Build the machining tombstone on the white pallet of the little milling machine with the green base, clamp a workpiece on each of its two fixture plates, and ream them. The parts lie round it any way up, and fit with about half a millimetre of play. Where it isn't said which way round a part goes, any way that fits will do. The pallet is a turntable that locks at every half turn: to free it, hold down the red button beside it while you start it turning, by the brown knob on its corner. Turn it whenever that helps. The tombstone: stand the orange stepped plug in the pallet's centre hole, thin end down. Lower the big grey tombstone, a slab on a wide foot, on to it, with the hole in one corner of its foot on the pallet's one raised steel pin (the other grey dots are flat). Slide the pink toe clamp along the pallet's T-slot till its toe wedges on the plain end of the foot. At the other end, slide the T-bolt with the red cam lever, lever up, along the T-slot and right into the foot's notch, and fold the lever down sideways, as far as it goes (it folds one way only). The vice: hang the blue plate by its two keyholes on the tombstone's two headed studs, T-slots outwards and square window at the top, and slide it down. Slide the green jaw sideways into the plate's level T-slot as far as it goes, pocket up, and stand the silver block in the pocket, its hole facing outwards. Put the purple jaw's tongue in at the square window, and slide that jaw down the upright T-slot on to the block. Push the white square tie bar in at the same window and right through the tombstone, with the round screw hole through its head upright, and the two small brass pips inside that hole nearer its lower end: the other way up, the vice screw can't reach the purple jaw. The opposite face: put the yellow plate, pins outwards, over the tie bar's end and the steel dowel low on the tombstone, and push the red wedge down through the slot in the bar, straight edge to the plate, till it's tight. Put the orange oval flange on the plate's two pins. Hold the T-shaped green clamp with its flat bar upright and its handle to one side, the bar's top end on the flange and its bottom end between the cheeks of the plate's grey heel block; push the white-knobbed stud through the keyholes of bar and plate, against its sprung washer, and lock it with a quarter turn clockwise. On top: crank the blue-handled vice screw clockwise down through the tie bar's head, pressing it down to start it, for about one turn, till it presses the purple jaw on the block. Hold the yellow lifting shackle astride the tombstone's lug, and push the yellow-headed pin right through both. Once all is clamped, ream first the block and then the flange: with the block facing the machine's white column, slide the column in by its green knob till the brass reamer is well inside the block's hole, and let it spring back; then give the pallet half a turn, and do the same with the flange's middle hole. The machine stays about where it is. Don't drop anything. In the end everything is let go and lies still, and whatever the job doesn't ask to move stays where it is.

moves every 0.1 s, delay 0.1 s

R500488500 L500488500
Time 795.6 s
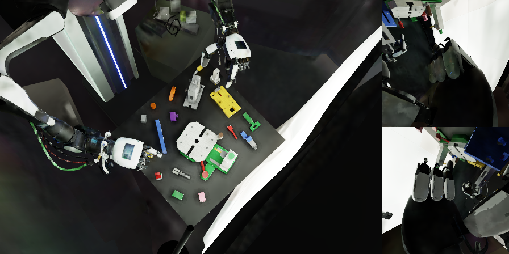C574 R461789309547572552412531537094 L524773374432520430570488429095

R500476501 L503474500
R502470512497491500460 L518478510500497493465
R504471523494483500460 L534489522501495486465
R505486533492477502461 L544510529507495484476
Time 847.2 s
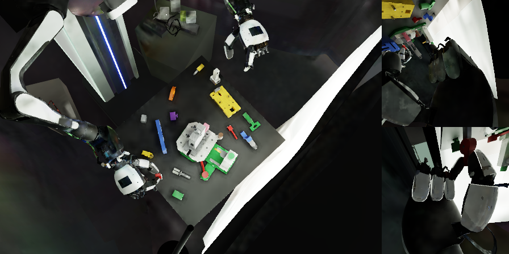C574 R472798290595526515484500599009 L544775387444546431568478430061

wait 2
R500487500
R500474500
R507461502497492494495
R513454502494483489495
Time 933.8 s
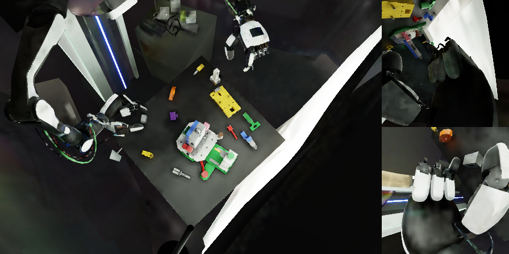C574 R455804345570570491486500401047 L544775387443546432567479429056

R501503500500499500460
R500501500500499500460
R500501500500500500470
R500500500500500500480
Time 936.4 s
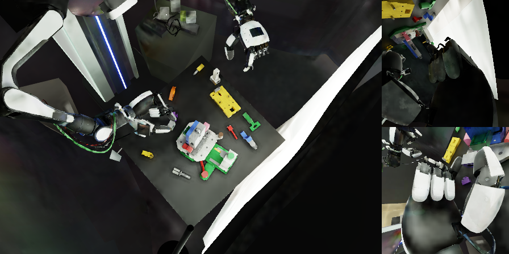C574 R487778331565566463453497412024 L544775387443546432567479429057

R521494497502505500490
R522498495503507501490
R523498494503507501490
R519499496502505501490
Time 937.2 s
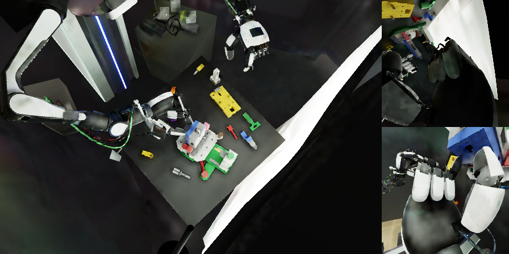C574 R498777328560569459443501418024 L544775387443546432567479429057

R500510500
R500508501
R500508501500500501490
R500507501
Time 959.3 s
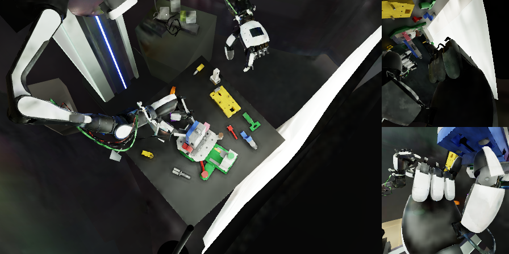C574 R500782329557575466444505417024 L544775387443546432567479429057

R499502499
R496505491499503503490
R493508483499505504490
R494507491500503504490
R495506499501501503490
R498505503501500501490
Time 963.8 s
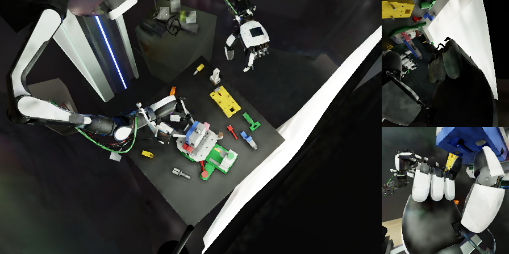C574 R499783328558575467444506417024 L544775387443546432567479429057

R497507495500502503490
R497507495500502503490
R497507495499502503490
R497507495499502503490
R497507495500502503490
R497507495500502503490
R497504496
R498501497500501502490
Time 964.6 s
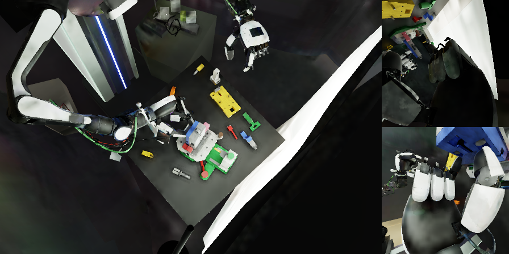C574 R499783328557575468444507417024 L544775387443546432567479429057

R499498497
R499496498
R499497499
R500498500
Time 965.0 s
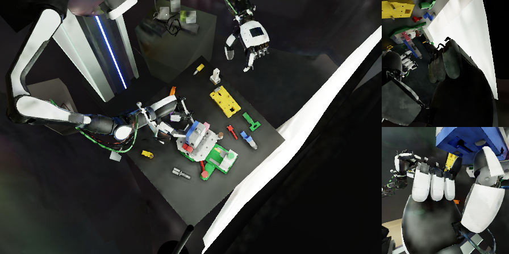C574 R499782328556576468444506418024 L544775387443546432567479429057

R500498500
R500498499
R500498500
R500498500
R500498500
R500498499
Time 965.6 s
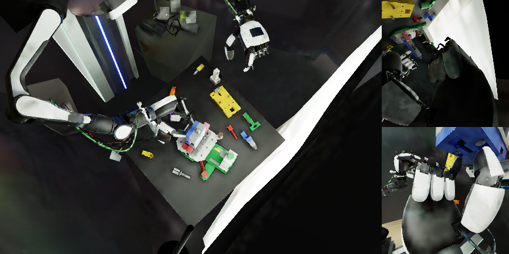C574 R499782328555577467443505418024 L544775387443546432567479429057

hold
hold
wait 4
R499498498500499498490
R499497495500498498490
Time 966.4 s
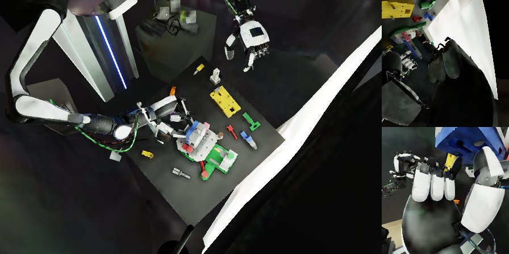C574 R499782328555577467443505418024 L544775387443546432567479429057

R499497495
R500497497
R500498498
R500498499
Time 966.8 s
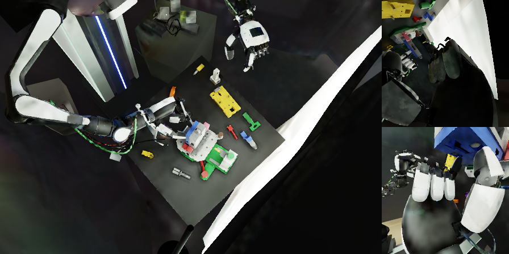C574 R498782327556577468445506417024 L544775387443546432567479429057

R500498499
R500498499
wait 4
R501498500499500500490
R501497499498500500490
R501498499
R501498500
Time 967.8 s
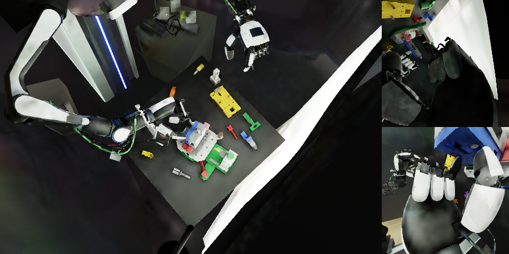C574 R498782327556576467445505417024 L544775387443546432567479429058

R502498500
R501498500
R501498500
R501498500
R501498500
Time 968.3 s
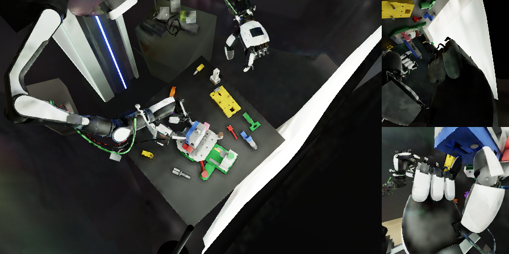C574 R498782327556576467445504417024 L544775387443546432567479429058

R501498500
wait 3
R502500499
R502502499
R501504500
R500504500
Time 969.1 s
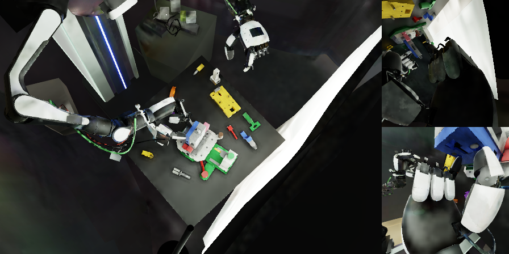C574 R498782326556576467445504417024 L544775387443546432567479429058

R500507499
R501509499
R500500500500500500490
R500500500
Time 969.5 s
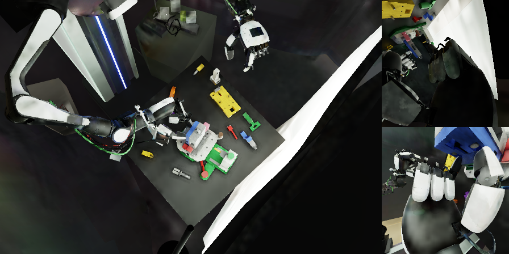C574 R498782327557575467445505417024 L544775387443546432567479429058

R499501500
hold
hold
R502502504
R503503506501500502490
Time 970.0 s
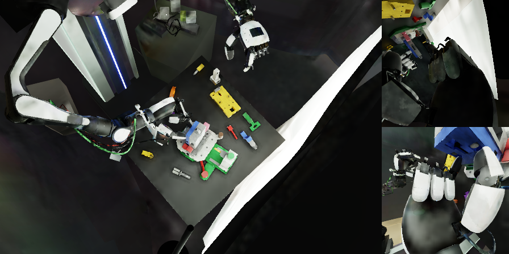C574 R498782327557575467445505417024 L544775387443546432567479429058

R501504499500502502490
R499504491498503502490
R497505493498503503490
R496506495499502503490
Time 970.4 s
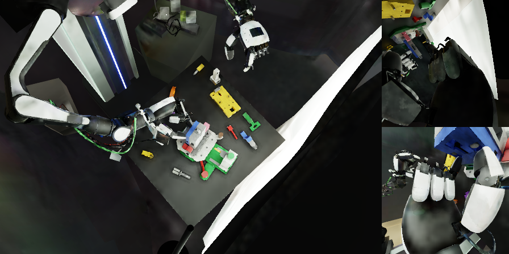C574 R498782327556576466444504417024 L544775387443546432567479429058

R498505502501500502490
R500504508502498501490
R500504507
R501503507
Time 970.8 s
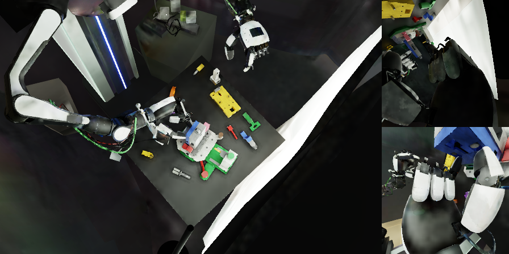C574 R498782327555576466444504417024 L544775387443546432567479429058

R502502507501499500490
R502502503
R501503500500500500490
R501503497499501500490
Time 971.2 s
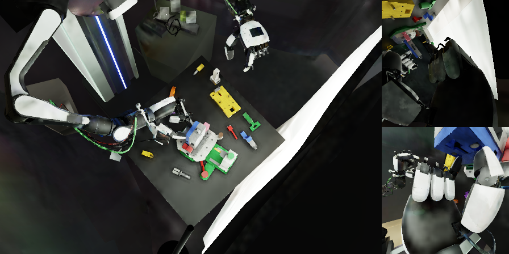C574 R498782327555576466444504417024 L544775387443546432567479429058

R501503496
R499505498500501502490
R498507500
R498507500
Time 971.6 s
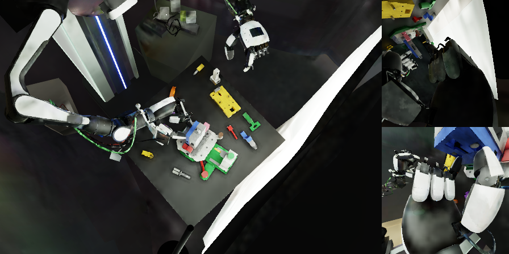C574 R498782327556576466444504417024 L544775387443546432567479429058

R499506500
R499505500
R499505500
R499505500
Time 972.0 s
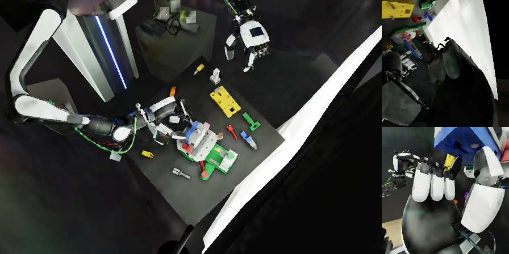C574 R498782327556576466444504417024 L544775387443546432567479429058

R499505500
R499505500
R499505499
R499505500
R499505500
R499505500
R500504501
R502504503501502502490
R500505499501503502490
R499505495500503502490
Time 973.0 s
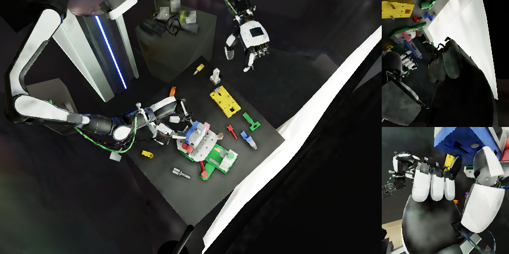C574 R498782327554576465442504418024 L544775387443546432567479429058

R498506496499502502490
R497506498500501503490
R499505502501500502490
R500504506501499501490
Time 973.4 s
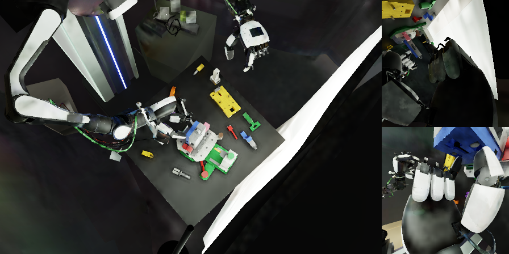C574 R498783327554577465442504419024 L544775387443546432567479429058

R501504506
R502503505
R501503502
R500503499500501500490
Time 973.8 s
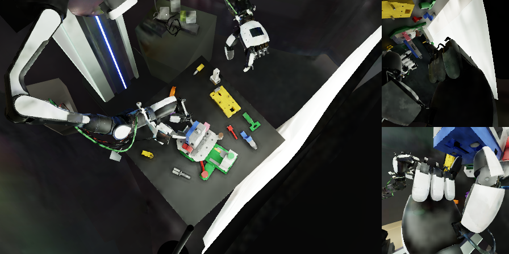C574 R498783327554577466442504419024 L544775387443546432567479429058

R500503497
R499506499500501502490
R498507500
R499506500
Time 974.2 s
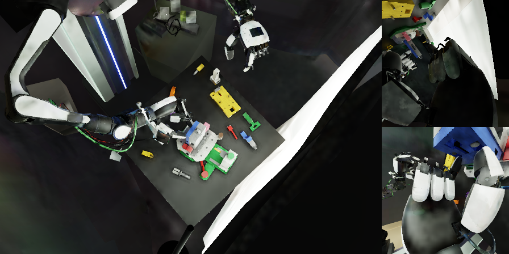C574 R499783327554577465442504419024 L544775387443546432567479429058

R499505500500500501490
R499505500
R499505500
R499505500
R499505500
R499505500
R499505500
R499505500
R499505500
R499502500
R500499501
R500496501
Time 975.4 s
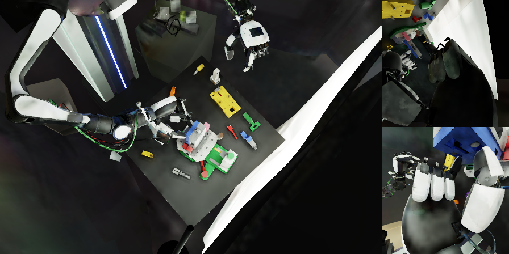C574 R499783327554577465442504419024 L544775387443546432567479429058

R500494502500499499490
R500495502
R500497501
hold
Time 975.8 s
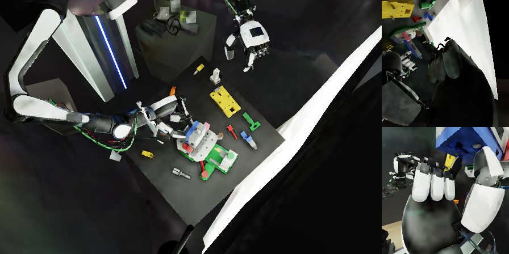C574 R499782327554577465442504419024 L544775387443546432567479429058

hold
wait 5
R501500500501501501490
R503501499501501502490
R503500499
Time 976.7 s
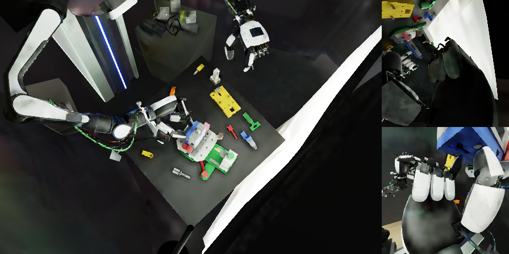C574 R499781327553578466442504419024 L544775387443546432567479429058

R502500499
R502500499
R502500499
R502500498
R502500498
R502500499
R502500498
R503500498
R503501498
R503501498
R503501498
R503500498
R503501498
R503501498
R503501498
R503500498
R503500498
R503502496
R504503495500501499490
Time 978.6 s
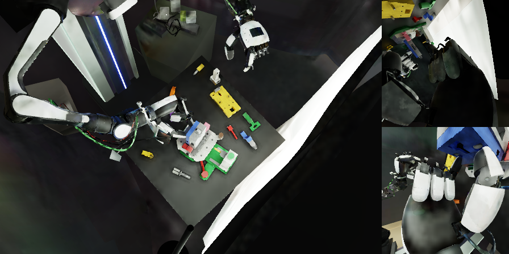C574 R499781327553578466442504418024 L544775387443546432567479429058

R503504496
R501506498
R501507498
R503508498
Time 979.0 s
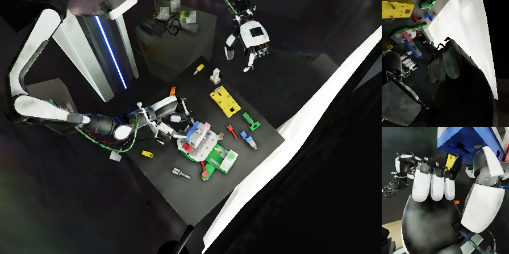C574 R499781327555576466443505418024 L544775387443546432567479429058

R502510498
R501513497501502502490
R500500500500500500490
R500500500
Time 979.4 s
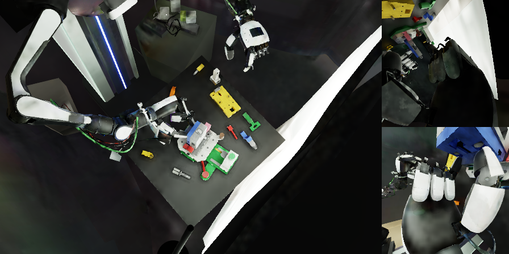C574 R500782328556576467443506418024 L544775387443546432567479429058

hold
hold
hold
R498503493500502502490
R497506486500504505490
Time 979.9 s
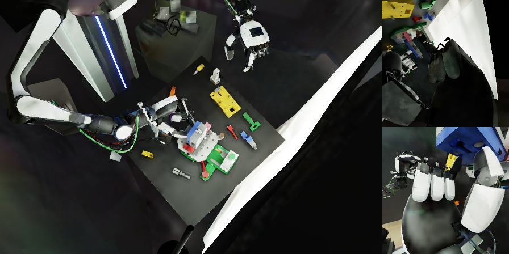C574 R500782328556576467443506418024 L544775387443546432567479429058

R497506491500503505490
R496505496500502503490
R498504501501501502490
R500503506502499501490
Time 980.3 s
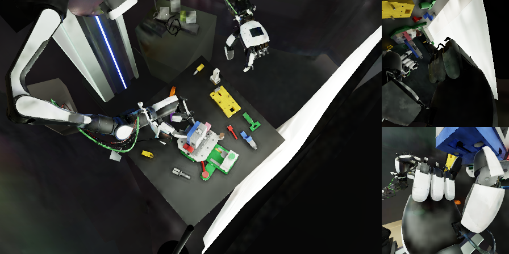C574 R500782328554578468443506418024 L544775387443546432567479429058

R501503503501500500490
R502502500
R500503493499502501490
R498503490498503501490
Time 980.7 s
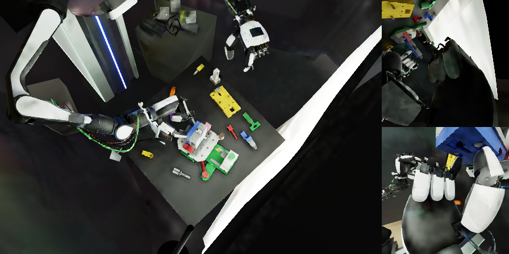C574 R500782328554578468443506418024 L544775387443546432567479429058

R498504487498503502490
R497505489499503503490
R496506490499503503490
R497506493499503503490
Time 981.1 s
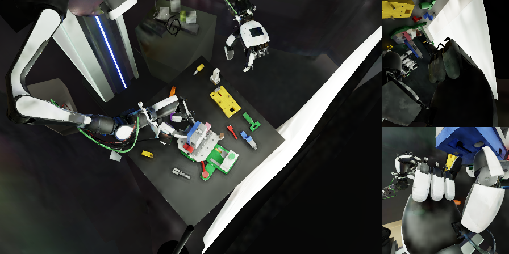C574 R500782328554578468443506418024 L544775387443546432567479429058

R497507496500502503490
R498507497
R499506497500502502490
R499504497500501501490
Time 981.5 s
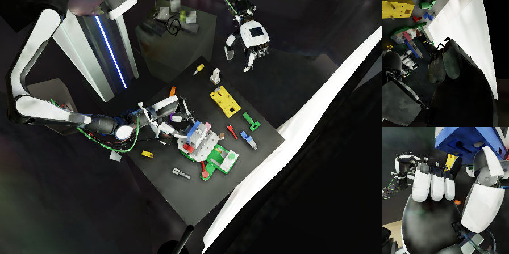C574 R500782328554578468443506418024 L544775387443546432567479429058

R499505496
R498505496
R498505496
R498505496
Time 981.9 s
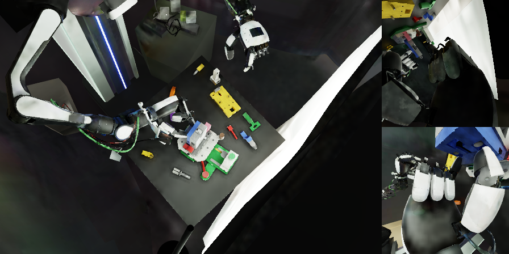C574 R500782328554578468443506418024 L544775387443546432567479429058

R499505496
R499504496
R498504496
R498504496
R498505493499503502490
R497506490498504503490
R497506494499503503490
R497506497500502503490
R498505500501501502490
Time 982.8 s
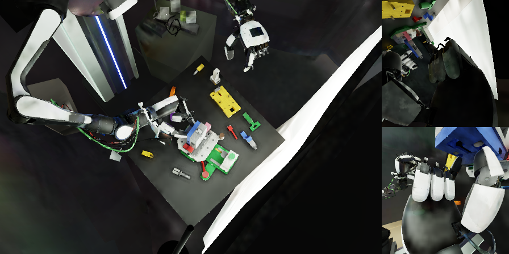C574 R500782328554577468443506418024 L544775387443546432567479429058

R500504504
R500504502
R500503499
R499503494499501501490
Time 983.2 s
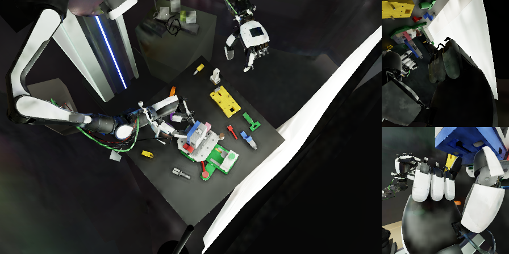C574 R500782328554578467442506419024 L544775387443546432567479429058

R499504491499502501490
R498505491499503502490
R497505491499503503490
R496506492499503503490
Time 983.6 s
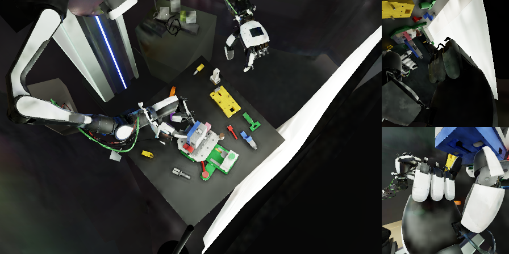C574 R500782328554578468443506418024 L544775387443546432567479429058

R497507495499502503490
R498508498500502503490
R499507497
R499506497500502502490
R498505496
R498506496
R498506496
R498506496
R498506496
R498506496
R498506496
R498506495
R499503497
R499499497500501501490
R500496498
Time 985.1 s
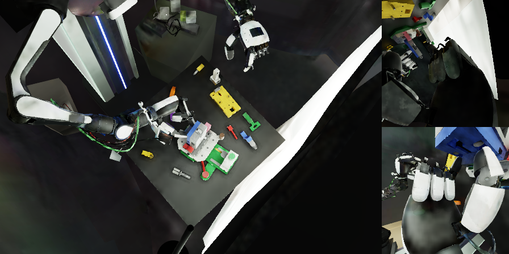C574 R500782328554578468442506419024 L544775387443546432567479429058

R500495500
R501495500
R501496500
R501496500
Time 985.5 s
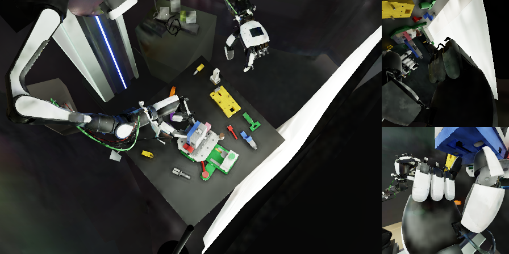C574 R500782328552579467441505419024 L544775387443546432567479429058

R501496500
R501496500
R501496500
R501496500
R500497500
R500498500
hold
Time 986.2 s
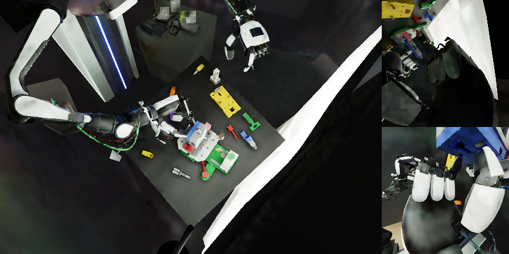C574 R500782328552579467441505419024 L544775387443546432567479429058

hold
R499499497499499500490
R498499495498498500490
R498500495
R499502496
R499502497
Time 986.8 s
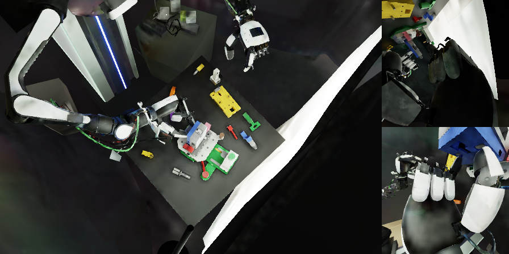C574 R500781328554578468444505418024 L544775387443546432567479429058

R499502498
R499502497
R499502497
R499502498
R499502498
R499502498
R499502497
R498503495
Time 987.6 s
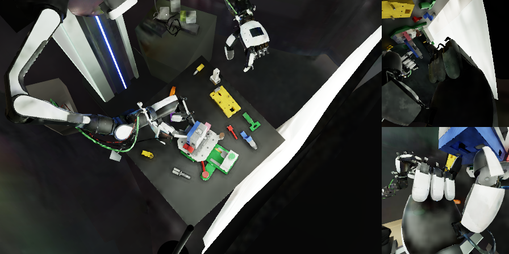C574 R500781328554578468444505417024 L544775387443546432567479429058

R498503495
R498502496
R499502496
R499502497
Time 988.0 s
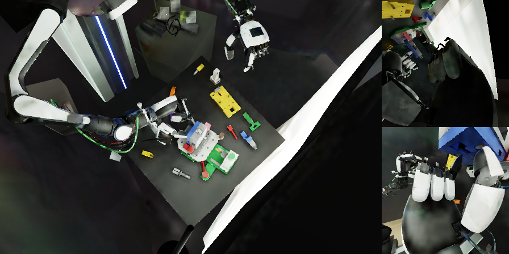C574 R500781327555577468444506417024 L544775387443546432567479429058

R499502496
R499502496
R499502496
R499502497
R498505496499502502490
R498508495499502502490
R498509495499502502490
R497510495500502502490
R496511496500502503490
R500500500500500500490
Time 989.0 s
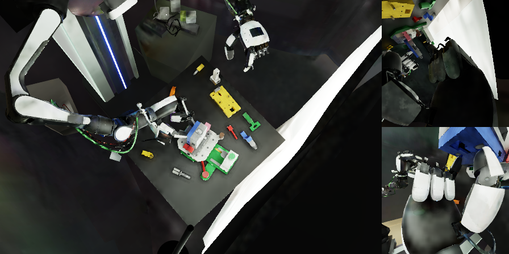C574 R500781327556576468445506417024 L544775387443546432567479429058

R500500500
R499502499
R499503499
R497505493499502504490
R496507486498504506490
R496507491499503505490
